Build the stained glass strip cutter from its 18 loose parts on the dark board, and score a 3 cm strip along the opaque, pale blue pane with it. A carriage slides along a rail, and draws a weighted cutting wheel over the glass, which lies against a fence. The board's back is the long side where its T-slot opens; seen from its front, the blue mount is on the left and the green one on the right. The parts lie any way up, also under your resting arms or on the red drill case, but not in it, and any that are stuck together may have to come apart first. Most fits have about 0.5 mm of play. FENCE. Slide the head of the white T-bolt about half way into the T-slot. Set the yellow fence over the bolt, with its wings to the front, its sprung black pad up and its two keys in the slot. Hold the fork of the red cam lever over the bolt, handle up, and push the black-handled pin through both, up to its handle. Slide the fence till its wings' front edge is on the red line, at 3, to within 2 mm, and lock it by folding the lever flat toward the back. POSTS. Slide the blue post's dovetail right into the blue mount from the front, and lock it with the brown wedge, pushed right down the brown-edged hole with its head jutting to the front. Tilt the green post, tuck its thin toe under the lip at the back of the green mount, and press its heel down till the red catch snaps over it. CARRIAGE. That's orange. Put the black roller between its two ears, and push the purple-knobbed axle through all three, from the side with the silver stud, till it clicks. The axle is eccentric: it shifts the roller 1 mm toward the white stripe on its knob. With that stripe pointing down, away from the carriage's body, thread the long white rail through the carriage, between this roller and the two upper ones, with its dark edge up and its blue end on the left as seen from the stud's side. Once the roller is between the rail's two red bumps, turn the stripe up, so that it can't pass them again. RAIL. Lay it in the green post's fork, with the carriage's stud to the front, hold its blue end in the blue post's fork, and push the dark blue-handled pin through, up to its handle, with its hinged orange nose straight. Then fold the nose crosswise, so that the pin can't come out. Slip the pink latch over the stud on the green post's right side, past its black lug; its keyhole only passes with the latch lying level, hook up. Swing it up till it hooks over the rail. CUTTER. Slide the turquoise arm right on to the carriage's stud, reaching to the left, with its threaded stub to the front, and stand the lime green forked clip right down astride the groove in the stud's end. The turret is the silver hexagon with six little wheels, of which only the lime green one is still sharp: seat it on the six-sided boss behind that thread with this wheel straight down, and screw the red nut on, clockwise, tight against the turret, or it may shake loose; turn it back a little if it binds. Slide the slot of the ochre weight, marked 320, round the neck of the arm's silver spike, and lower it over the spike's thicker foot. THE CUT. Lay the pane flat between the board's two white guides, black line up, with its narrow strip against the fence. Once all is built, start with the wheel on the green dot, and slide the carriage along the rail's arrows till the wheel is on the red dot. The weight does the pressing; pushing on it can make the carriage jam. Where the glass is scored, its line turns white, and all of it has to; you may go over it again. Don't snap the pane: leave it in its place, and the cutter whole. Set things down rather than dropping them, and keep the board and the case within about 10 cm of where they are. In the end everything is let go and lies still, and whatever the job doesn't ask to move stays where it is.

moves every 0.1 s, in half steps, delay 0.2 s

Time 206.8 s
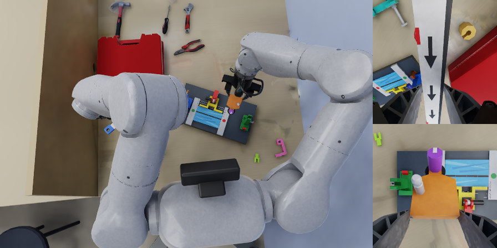C573 R549722349496598483406502533052e587611310 L458711340532590529434499575026e482596292

L547500527512536504490e478488497
L550494531516534500490
L548494529516534500490
L545500525516534502490e499504504
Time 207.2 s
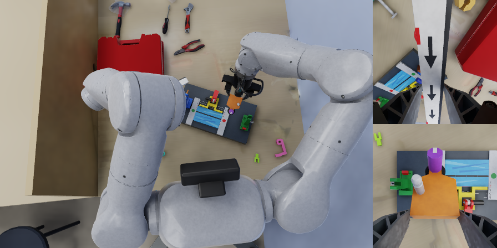C573 R549722349496598483406502533052e587611310 L466711344537589528453492588026e482596292

L545502525516534502490e493502503
L549504525516532500490
L545508527518532501490
L545516523518534503490e508520515
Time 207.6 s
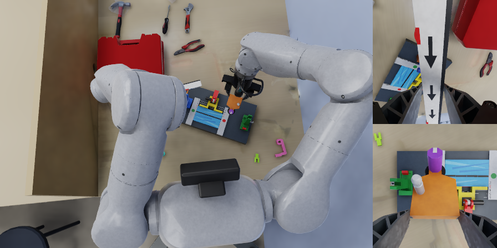C573 R549722349496598483406502533052e587611310 L476711349543586528476480595026e483598293

L541520522518532504490e504520515
L547522525518530501490
L545528523518532501490
L538534519518530503490
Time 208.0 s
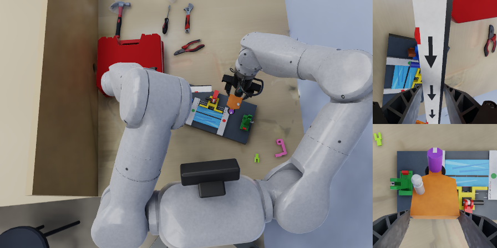C573 R549722349496598483406502533052e587611310 L485714354548583529499467595026e485602296

L530534516516526502490e501532520
L524526514512520502490e490520517
L525516510508512499490
L525512506506508499490
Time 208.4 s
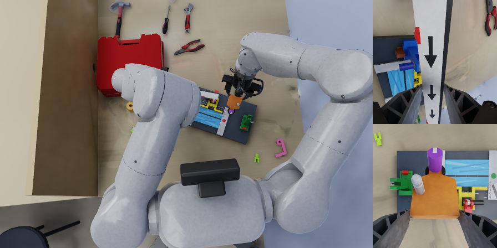C573 R549722349496598483406502533052e587611310 L492721358553580528519456588026e489610300

L522510501504508501490e483496506
L518508501504506501490e469488506
L517498506505504497490
L515500506
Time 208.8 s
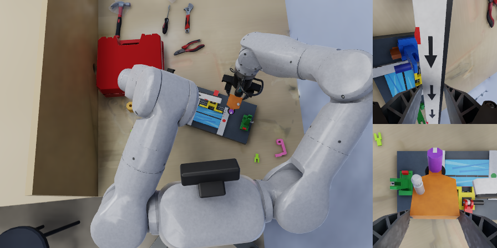C573 R549722349496598483406502533052e587611310 L496724358554579528525454585026e488611301

L514502504504504499490e473492504
L514504502504506501490e465488505
L513498506
L507496505
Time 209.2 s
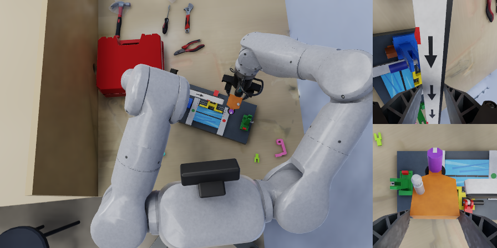C573 R549722349496598483406502533052e587611310 L499725358555579527527452583026e484610302

L502498502e488496500
Le488496500
L500496502
L500496502
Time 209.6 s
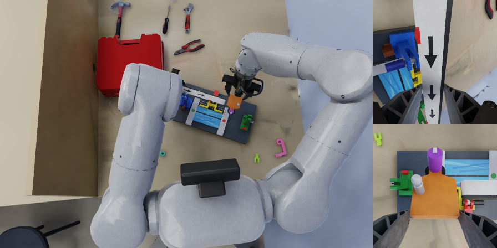C573 R549722349496598483406502533052e587611310 L500725359556578528528451583026e481609302

hold
hold
hold
hold
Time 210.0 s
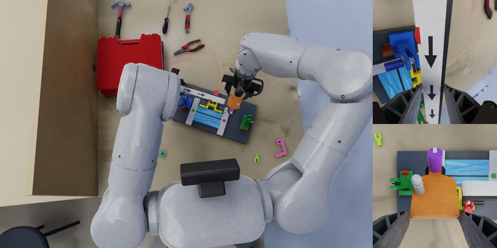C573 R549722349496598483406502533052e587611310 L500725359556578528528451583026e480609302

R496502499
R494504499498500502490
R492504501
R492504503497500504490
R490502503
R492502503
R490500503
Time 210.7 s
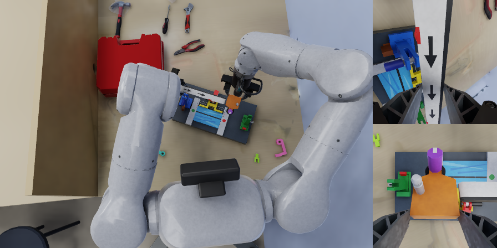C573 R548723349494598482406501533052e586612311 L500725359556578528528451583026e480609302

R490500503
R490500503
R490500503
R490500503
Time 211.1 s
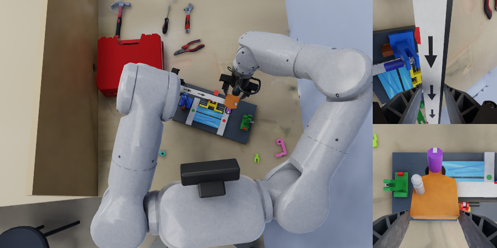C573 R546723349494598481406501533052e585612312 L500725359556578528528451583026e480609302

R489500505
R489500505
R490500503
R490500503
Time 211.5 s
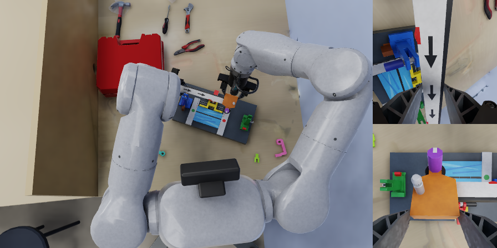C573 R544723350494598481406501533052e584613312 L500725359556578528528451583026e480609302

R490500503
R492500503
R496500501
hold
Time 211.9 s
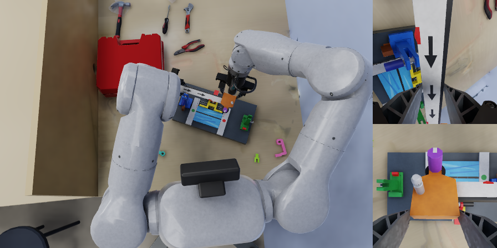C573 R543723350494598481406501533052e582613313 L500725359556578528528451583026e480609302

hold
R494500501
R487500504
R485500504
R485500504
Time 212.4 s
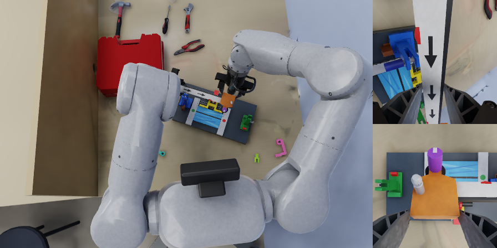C573 R542723351494598481406501534052e582613313 L500725359556578528528451583026e480609302

R485500506
R483500506
R483500504
R485500504
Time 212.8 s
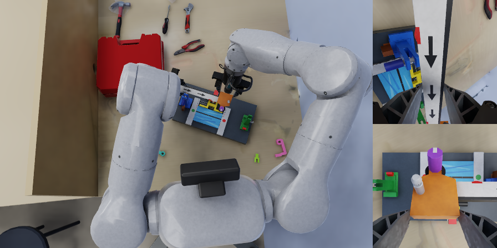C573 R539723352494598481406501534052e580614314 L500725359556578528528451583026e480609302

R485500506
R483500506
R477502507
R468502510
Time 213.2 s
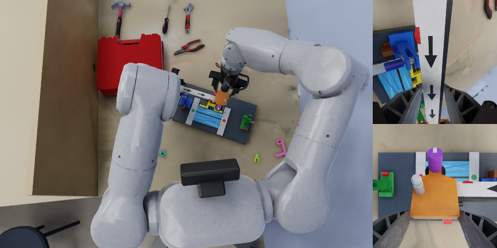C573 R536723353494598481406501534052e577614315 L500725359556578528528451583026e480609302

R466500511
R466500511
R477502507
R479502505
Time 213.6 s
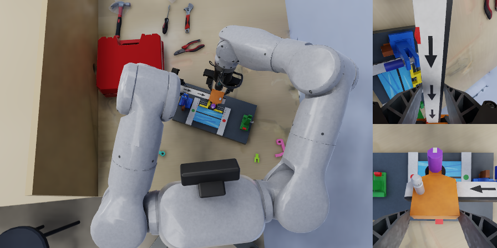C573 R531723355494598481406501534052e573616317 L500725359556578528528451583026e480609302

R479500507
R479500507
R487500504
R490500503
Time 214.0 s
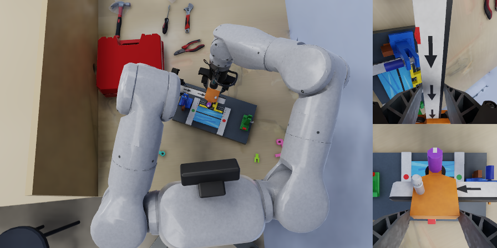C573 R526723356494598481406501534052e570617318 L500725359556578528528451583026e480609302

R487500504
R485500504
R485500504
R485500504
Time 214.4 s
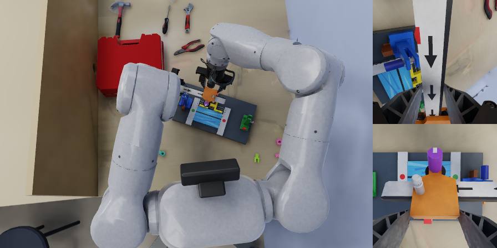C573 R524723357494598482406501534052e568618318 L500725359556578528528451583026e480609302

R490500503
R494500501
hold
hold
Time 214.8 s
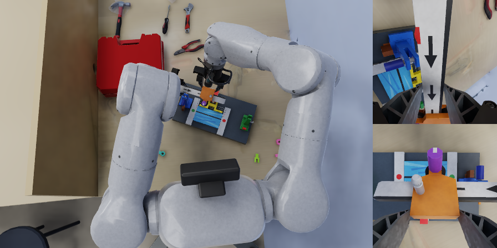C573 R522723358494598482406501533052e566618319 L500725359556578528528451583026e480609302

hold
hold
R500500500500500500517
R500500500500500500517
R500500500500500500514
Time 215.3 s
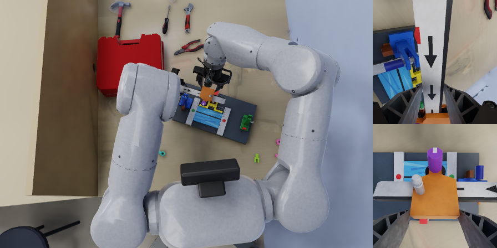C573 R522723358494598482406501533053e566618319 L500725359556578528528451583026e480609302

hold
hold
hold
hold
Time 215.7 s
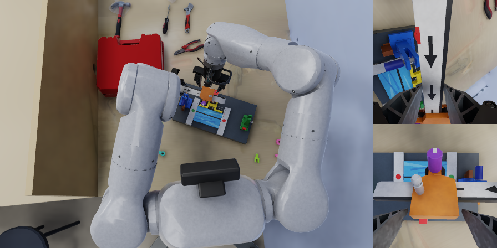C573 R522723358494598482406500533067e566618319 L500725359556578528528451583026e480609302

R496482487502500498500
R491462475504500499500
R490470472519500495500
R491488475532500490500
R494500469534498487500
R494504469534496487500
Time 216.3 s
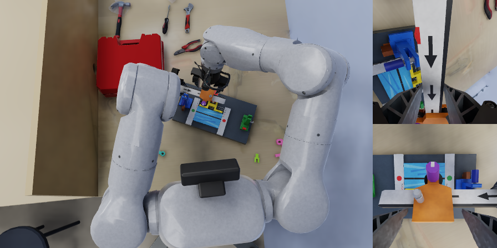C573 R520719354497600491406500535067e567611315 L500725359556578528528451583026e480609302

R494506469534496487500
R494506469534498485500
R494504471532496486500
R491504475526494489500
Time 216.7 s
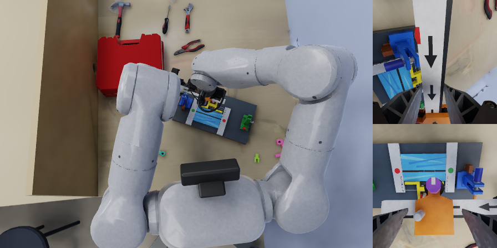C573 R519720349506598517406500535067e562603310 L500725359556578528528451583026e480609302

R495504479520496491500
R496502485511498495500
R496504487508498497500
R495502489515500496500
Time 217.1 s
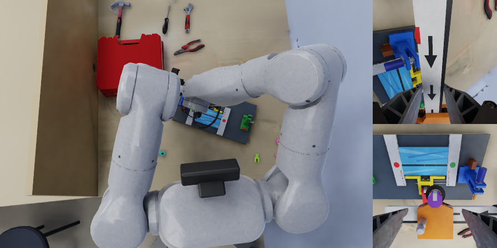C573 R518720345513593534406501534067e555600308 L500725359556578528528451583026e480609302

R494504485515498494500
R494504483515496492500
R496504487511498495500
R497504490
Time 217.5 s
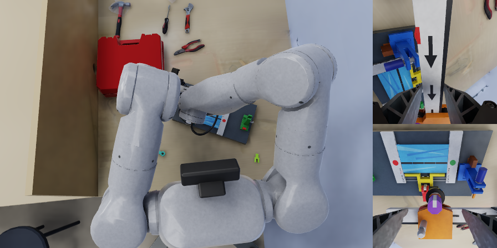C573 R517721344516588544406500534067e551600307 L500725359556578528528451583026e480609302

R501502496
hold
hold
hold
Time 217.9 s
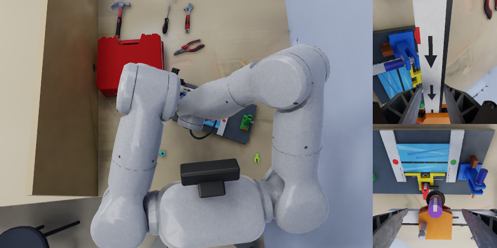C573 R517721342517587547406500533067e548600307 L500725359556578528528451583026e480609302

R500504502
R501508504
R501506504500500498460
R502502502500500498460
R502500502500500500460
R502500502500500500466
R502500502500500500478
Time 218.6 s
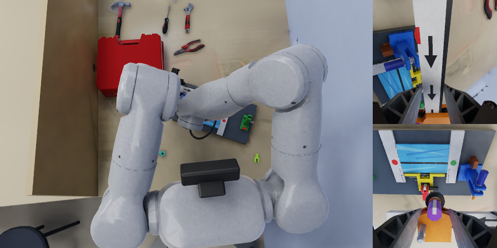C573 R517722343517587547406501533028e547600307 L500725359556578528528451583026e480609302

R502500502500500500484
R502500502500500500484
R502500502500500500484
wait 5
R500500500493462479490
R500500500486422458490
R502498500485408449490
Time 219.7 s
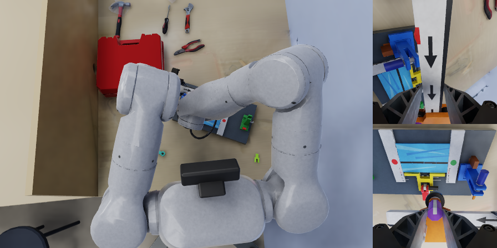C573 R517722343516587546404503528016e546600306 L500725359556578528528451583026e480609302

R502498500485408449490
R502498500485410449490e476492483
R502498498485410449490e491498493
R501500496483412451490
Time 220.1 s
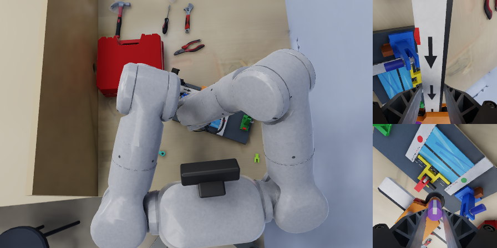C573 R517722343516587546415536462016e538596300 L500725359556578528528451583026e480609302

R499500496483410451490
R502500498483410451490e507502505
R503500496483410451490e522504515
R499502496482412453490
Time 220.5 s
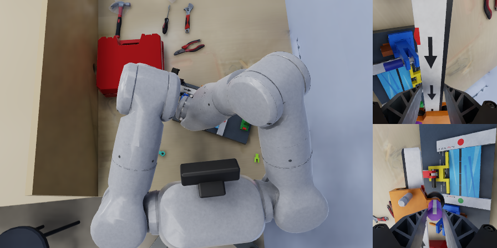C573 R517722344517587547475550417016e536596298 L500724359556578528527451582026e480609302

R499500496482412453490
R503500496483412451490e489496490
R505500497483412449490e480494483
R503500496483408449490
